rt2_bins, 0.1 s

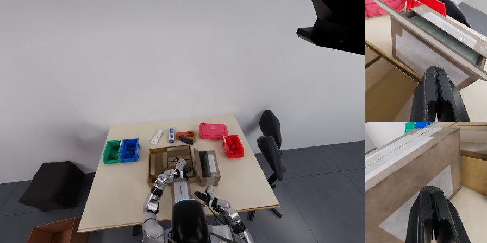R 225 -64 105, 53 82 -20, 77 -57 -29, 0. L 360 -50 150, 45 -82 -36, -80 -55 25, 0. Camera -82 9 1015, 70 -2 -71, -5 -100 -2

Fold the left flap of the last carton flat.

0 128 128 128 128 128 128 255 130 119 133 129 126 126 255
